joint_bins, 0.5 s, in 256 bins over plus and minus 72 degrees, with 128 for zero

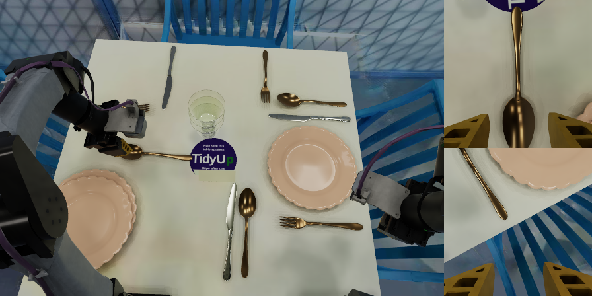R joints -17 65 57 -72 0 -79, 191 -288 161, 16 -5 -98, 87 -46 17, 34. L joints 14 118 92 -74 26 110, 361 246 96, -3 -46 -89, -100 6 1, 41. Camera 93 25 698, 38 1 -92, 2 -100 0

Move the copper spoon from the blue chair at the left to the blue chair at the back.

128 128 128 128 128 128 92 123 133 109 149 128 124 70
